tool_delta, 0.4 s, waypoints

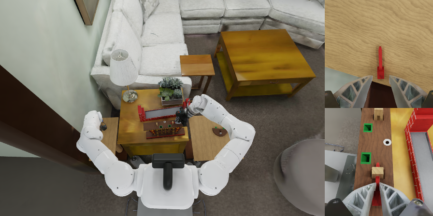R 98 1172 547, -50 86 -5, -11 0 99, 13. L -556 1334 486, -24 97 -11, 43 0 -90, 26. Camera 1389, -1 87 50, 100 1 0

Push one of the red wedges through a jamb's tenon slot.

R502500501500500500487 L500500500500500500499
